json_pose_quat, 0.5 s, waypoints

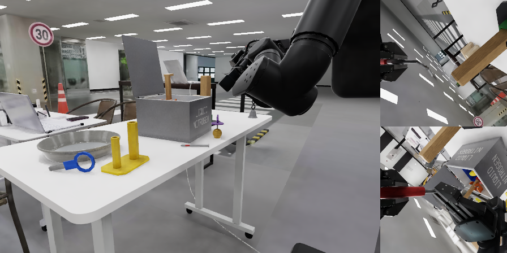R 398 -150 326, 70 71 -11, -42 53 74, 18. L 397 -78 278, 66 -75 -3, 57 47 67, 9. Camera -48 826 240, 59 -78 -23, -80 -60 0
{"right": {"position": [0.398, -0.150, 0.326], "rotation": [0.459, 0.018, 0.744, 0.486], "gripper": 0.018}, "left": {"position": [0.397, -0.078, 0.278], "rotation": [0.695, 0.511, 0.505, -0.038], "gripper": 0.009}}

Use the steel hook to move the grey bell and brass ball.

{"right": {"gripper": 0.004}, "left": {"position": [0.397, -0.078, 0.279], "rotation": [0.695, 0.511, 0.504, -0.037], "gripper": 0.034}}
